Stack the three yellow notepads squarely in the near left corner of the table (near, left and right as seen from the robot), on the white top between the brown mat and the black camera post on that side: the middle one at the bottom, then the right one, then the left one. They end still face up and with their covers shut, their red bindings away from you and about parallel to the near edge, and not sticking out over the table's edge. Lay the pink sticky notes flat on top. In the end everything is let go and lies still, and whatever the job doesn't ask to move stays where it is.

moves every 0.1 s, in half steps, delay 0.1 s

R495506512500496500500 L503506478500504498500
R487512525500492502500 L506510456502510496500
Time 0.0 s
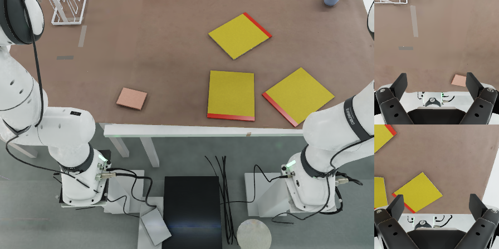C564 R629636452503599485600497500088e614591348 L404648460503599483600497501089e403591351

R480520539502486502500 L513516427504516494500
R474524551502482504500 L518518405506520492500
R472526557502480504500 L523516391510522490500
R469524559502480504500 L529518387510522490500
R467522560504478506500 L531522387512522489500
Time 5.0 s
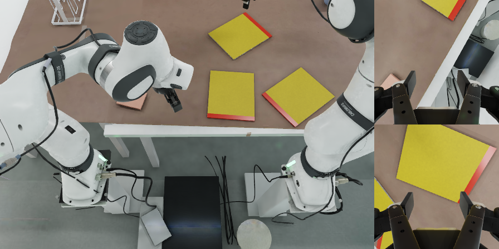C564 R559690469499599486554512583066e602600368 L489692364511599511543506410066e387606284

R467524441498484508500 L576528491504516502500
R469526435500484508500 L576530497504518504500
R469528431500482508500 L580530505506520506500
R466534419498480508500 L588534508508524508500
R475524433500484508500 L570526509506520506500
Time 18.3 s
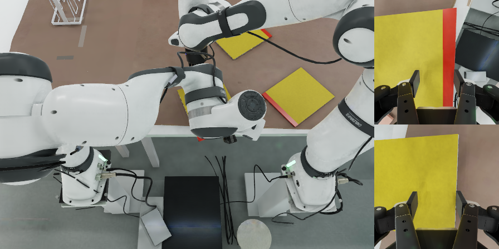C564 R509714388509593463466537586055e591595352 L526715351487595530532533411056e430600301

R484504443495474484500 L459496530522470507500
R492508450495478484500 L462498536522474507500
R500510456495480484500 L464500540522476507500
R504510458497482484500 L466500540520478507500
R508512460497482484500 L468504539520480507500
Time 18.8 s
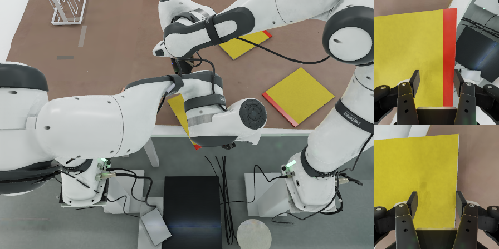C564 R501714381514592463455539580055e586598355 L522715346482594529543534416056e428601297

R512514463497484486500 L470506541520482507500
R517516467497486486500 L470508543520484507500
R521518471499490486500 L472514545518486507500
R525520475499490486500 L472518547518488507500
R527518477499492486500 L472518549518490509500
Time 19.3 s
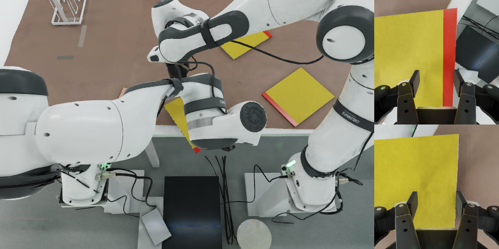C564 R498716379516591463451540577055e584599357 L521716344481594529547535419056e428602296

R527518479501494486500 L472520551518490509500
R525518481501494486500 L474522553518490507500
R525514481501494488500 L474518555518490507500
R525510481501494488500 L476516555518492507500
R525508481503494488500 L478514555518492507500
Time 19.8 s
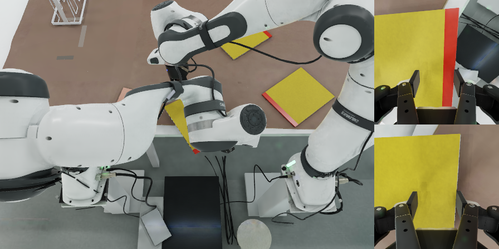C564 R498718378517591462451541577055e583600359 L521717344480594529548535419056e429603295

R527508481503494488500 L478512557518492507500
R527508481503494488500 L478512557518492507500
R527506481501494488500 L478512555518492507500
R527506481501494488500 L478512555518492507500
R527506481501494488500 L478512555518492507500
R527510481501494488500 L478516557518492507500
R527514481501494488500 L478520557518492507500
R527520483501494488500 L480526557518492507500
R529524483501494486500 L481528559518492505500
R529526485501494486500 L481530559518492505500
R529526485503494488500 L481532561518492505500
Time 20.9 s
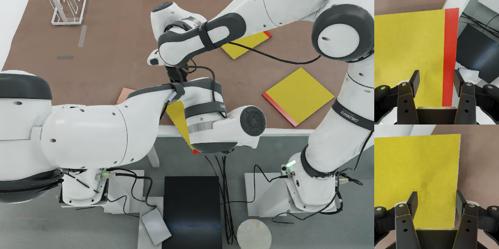C564 R498720378517591462450541577055e582601360 L520719344479593529548536420056e430603294

R527526485503494488500 L479532561518492505500
R529526487503496488500 L481532561518492507500
R529526485503496488500 L481532559516492507500
R531526485501496486500 L481532559516492505500
R531526485501496486500 L483532559516494505500
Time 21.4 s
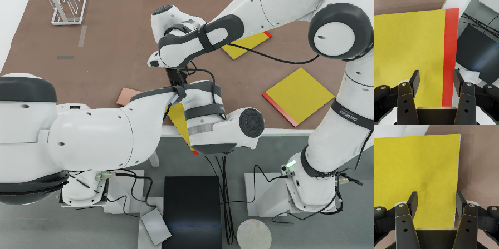C564 R498723379517591463450541576055e581602361 L520723345479593529548536420056e432604294

R531526485503496486500 L483532559516494505500
R529526485503494488500 L481532559516494507500
R529526485503494488500 L481534559516494507500
R529524483503496488500 L481532559516494507500
R531524483503496488500 L481532559516494507500
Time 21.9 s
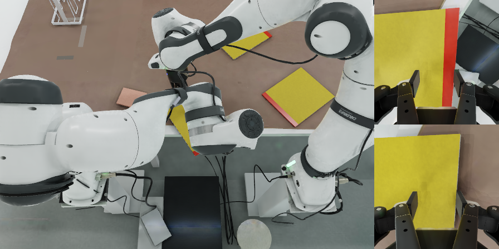C564 R498726380518591462450541576055e581603363 L521726345479593529549536420056e433605294

R531520483503496488500 L480526557516496507500
R531520483503496488500 L480522557516496505500
R531520483503496486500 L480520555516496505500
R531520483503496486500 L480520555516496505500
R531520483503496486500 L480520555516496505500
R531520483503496486500 L480520555516496505500
R531520483503496486500 L480520555516496505500
R531520483503496486500 L480520555516496505500
R529518485503496488500 L482518551516496505500
R525516487503496488500 L486516545516496505500
R522514491503496488500 L490514536516496505500
R516512497503496488500 L493510526514496505500
R510508502505496488500 L497508516514496505500
R504506508505496488500 L502504506514496505500
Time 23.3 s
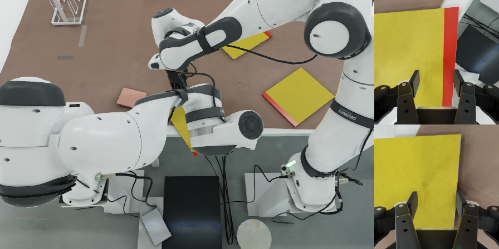C564 R498727380518591463450541576055e580604363 L521727346479593529549536421056e434606293

R499502512506496490500 L506500496512496503500
R495500520508498492500 L509496488512496503500
R495490526510498492500 L513488485510494502500
R497482530512498491500 L513482485508494500500
R503466532514500493500 L516466491506496500500
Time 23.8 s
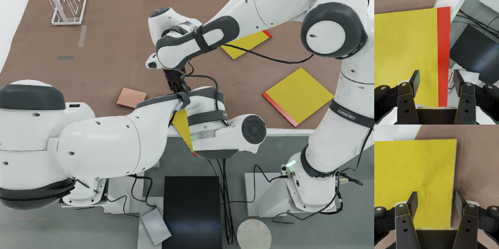C564 R496726381518591462449541575055e579605364 L522726343479593530548537420055e434606292

R509452534516502495500 L514452495502496498500
R540448538518512493500 L522448507498504498500
R570444545520520491500 L531450515496514500500
R576452539518518491500 L525464515494514502500
R593464532518522491500 L527474523494518504500
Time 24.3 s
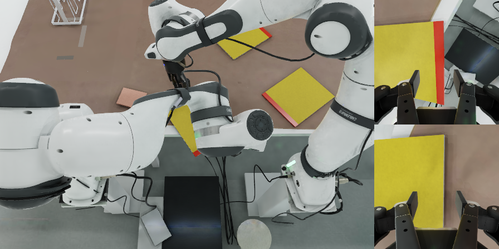C564 R496719387516593466452537580055e582603362 L527718342483594529546534418055e432605293

R605474523516528491500 L531482531494522506500
R613480523514532491500 L538484536496528506500
R593486516512526495500 L531490533498522506500
R593486516514528495500 L535490530498524504500
R597488516514530495500 L539490532498526504500
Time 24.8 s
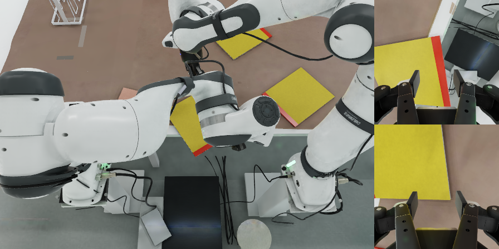C564 R510715394514594469464534587055e589597355 L532715345485595526534530411055e435604297

R605488519514534495500 L548490534498530502500
R589488514512528497500 L539492530498522502500
R593488512514530497500 L539492532498524502500
R597488512514530497500 L544492534498526502500
R607488513514534495500 L550492538498530500500
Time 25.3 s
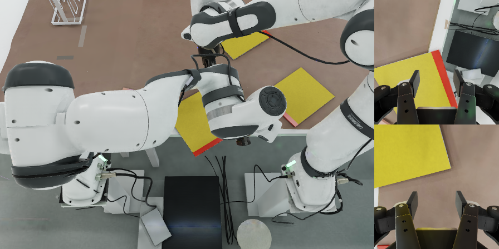C564 R523714398510595471479531593055e595592347 L539714348488596524520526406055e439605301

R588488508512528495500 L539492532500524500500
R590490508512530497500 L541492532500524500500
R592490506512532497500 L543492532498528500500
R605492509512536497500 L550494534498530500500
R588492504510528498500 L541494530500524500500
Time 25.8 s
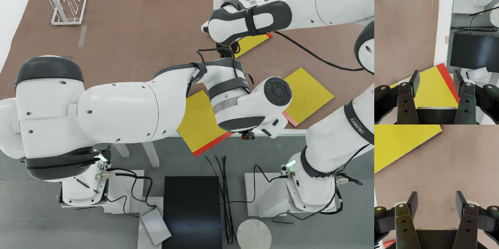C564 R538714402506596473495527596055e600590340 L546714352492597523503524403055e443605304

R590492502510530498500 L543496530498524500500
R592494500510532498500 L547496530498526498500
R602496502512536497500 L554496534498530498500
R586494498510528498500 L543498528498522498500
R588494496510530498500 L545500530498522498500
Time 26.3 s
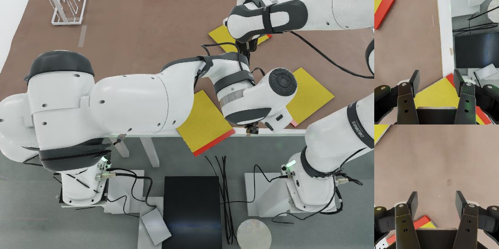C564 R553714406502597475511525596055e604588333 L553713357496597522486521403055e447606308

R590496496510532498500 L551502530498524498500
R602498498510536498500 L557504532498528496500
R584498494508528498500 L549504528500520496500
R586498492508530500500 L551506532500522498500
R588498490508532500500 L555510532500524498500
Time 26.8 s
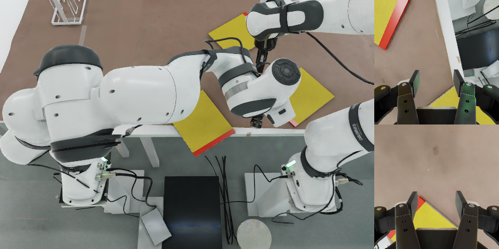C564 R568714408498597477527523594055e607588327 L559713360500598519470519406055e450608312

R598500492508534500500 L564512535502528498500
R580498491508528500500 L556512534502520498500
R582500488508530500500 L556514536504522496500
R583502486506530500500 L560514535502524496500
R595504486506534500500 L564514537502528496500
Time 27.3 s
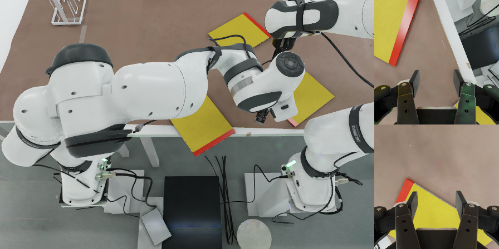C564 R582715409494598479542521588055e609588323 L565714364504598517455517412055e455610315

R577502485506528498500 L554512534502520496500
R579502483506528498500 L556512536502520496500
R583504482506530498500 L560514535502524496500e541538514
R595506482506534498500 L566516537502528496500e545542518
R579504481506528498500 L558514534504520496500
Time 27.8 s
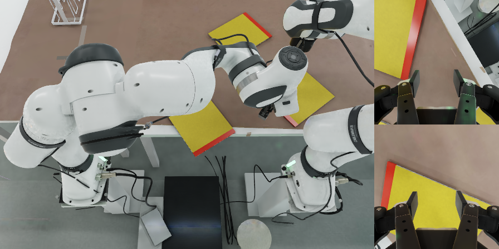C564 R596717409489598481556522580055e611588320 L572716368508599515441517421055e459614318

R581506478504526498500 L558516534504520496500
R583508478504526496500 L562516533504522494500
R589508478504528496500 L564516535504526494500
R579508479504524496500 L556512536502520494500
R571510477502520496500 L552514534502516494500
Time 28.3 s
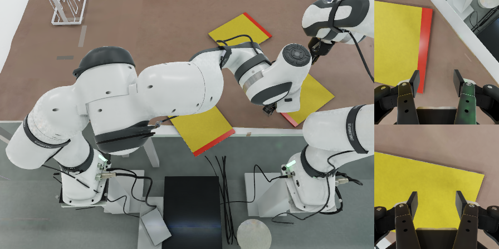C564 R610719408484597484569523568055e611588319 L579719372511598514430518431055e464618321

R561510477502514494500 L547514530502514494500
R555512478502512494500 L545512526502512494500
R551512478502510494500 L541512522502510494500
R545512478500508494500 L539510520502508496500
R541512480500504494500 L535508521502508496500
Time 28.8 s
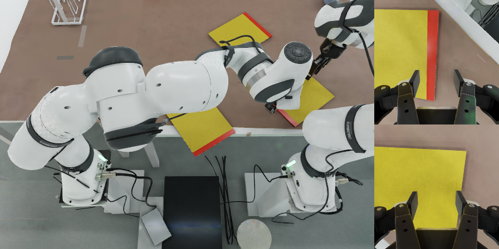C564 R619720407481597487576523560055e612588319 L583721374514598513424519438055e467622324

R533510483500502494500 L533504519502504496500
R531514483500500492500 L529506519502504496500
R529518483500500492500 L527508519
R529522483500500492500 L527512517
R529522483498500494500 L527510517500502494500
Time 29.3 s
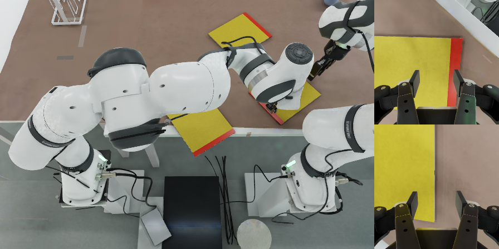C564 R622721407480597488578523558055e612588319 L585723375514598513421519442055e468624324

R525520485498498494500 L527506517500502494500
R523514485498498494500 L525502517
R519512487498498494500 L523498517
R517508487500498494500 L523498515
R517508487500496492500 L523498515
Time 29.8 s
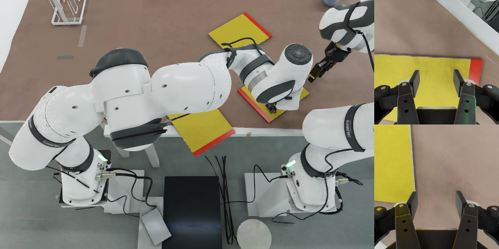C564 R623723406480597488579524557055e613588320 L585724375515598513420519443055e469625325

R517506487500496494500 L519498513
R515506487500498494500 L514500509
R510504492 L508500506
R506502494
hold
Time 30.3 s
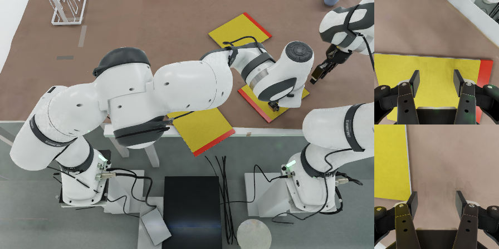C564 R625724405482598487579522558055e613588320 L588724378517598513421521442055e470626327

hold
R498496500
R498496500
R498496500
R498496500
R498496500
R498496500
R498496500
